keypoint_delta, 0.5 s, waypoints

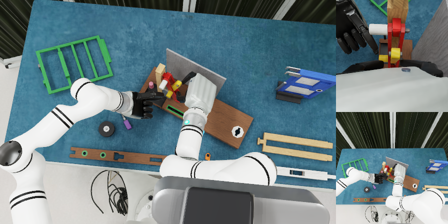R 39 910 270, -58 75 31, 45 -2 89, 24, tips -9 78 132, -8 125 138, -15 90 84, -33 89 79, -52 94 76. L -18 973 260, 96 13 26, -15 99 4, 24, tips -7 69 135, -5 117 141, 6 84 87, 23 85 82, 42 91 79. Camera 1118, 0 98 21, 100 0 0

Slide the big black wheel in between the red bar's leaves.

R504495501497500495503499505t500500500i500500500m500500500r500500500 L495499499500509500502493500t500500500i500500500
